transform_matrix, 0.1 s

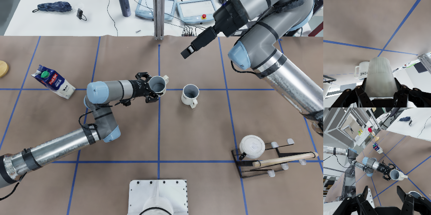R 517 -97 408, -20 69 -69, 71 -39 -59, 87. L 549 -5 135, 40 -71 -58, 91 37 17, 82. Camera 192 -13 795, 35 -1 -94, -1 -100 1
right matrix: 0.674 0.711 -0.199 0.517 0.611 -0.386 0.691 -0.097 0.414 -0.588 -0.695 0.408; gripper: 0.087
left matrix: -0.099 0.912 0.398 0.549 0.596 0.375 -0.710 -0.005 -0.797 0.167 -0.580 0.135; gripper: 0.082

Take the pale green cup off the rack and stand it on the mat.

right gripper: 0.088
left matrix: -0.338 0.873 0.352 0.558 0.605 0.488 -0.629 0.013 -0.721 0.000 -0.693 0.093; gripper: 0.062
